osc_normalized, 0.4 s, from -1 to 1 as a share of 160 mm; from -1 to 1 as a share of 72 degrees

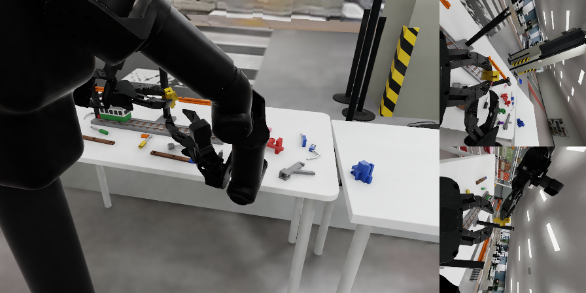R 419 -164 156, 70 65 29, 62 -76 19, 37. L 449 -120 199, 72 -63 -29, -70 -64 -33, 28. Camera -420 -484 559, 84 19 -50, 22 -98 1

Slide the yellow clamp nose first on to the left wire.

[0.103, 0.061, -0.054, -0.007, 0.034, -0.032, 0.10, 0.078, 0.078, -0.009, -0.011, 0.018, 0.050, 1.00]
